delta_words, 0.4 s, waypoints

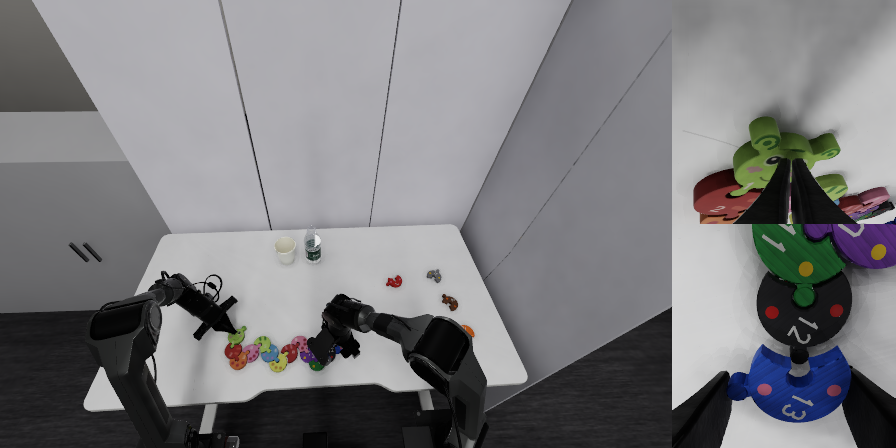R 21 844 325, 3 100 2, -62 0 79, 60. L -302 854 369, 52 84 -16, 65 -27 71, 0. Camera 880, 1 72 69, 100 -1 0

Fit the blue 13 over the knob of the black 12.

R right 2 down 6 away 4 tipleft 1 close 11 L left 1 down 4 near 2 tipleft 1
